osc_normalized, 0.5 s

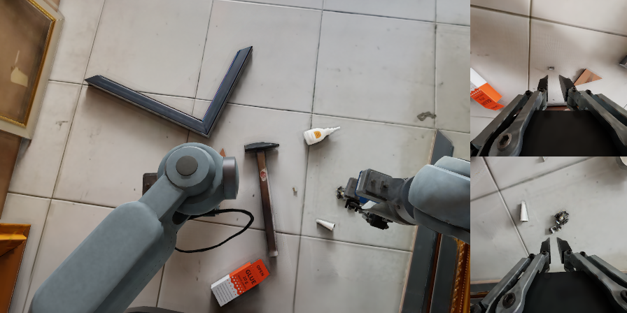R 325 -260 42, 0 1 -100, 98 -19 0, 15. L 291 72 43, 0 0 -100, 98 19 0, 22. Camera 248 0 737, 20 6 -98, 17 -99 -2

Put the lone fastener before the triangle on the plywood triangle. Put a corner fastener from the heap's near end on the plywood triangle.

[0.002, 0.018, -0.117, -0.010, 0.012, 0.011, 0.73, -0.012, 0.030, -0.115, -0.001, -0.006, -0.089, 0.60]
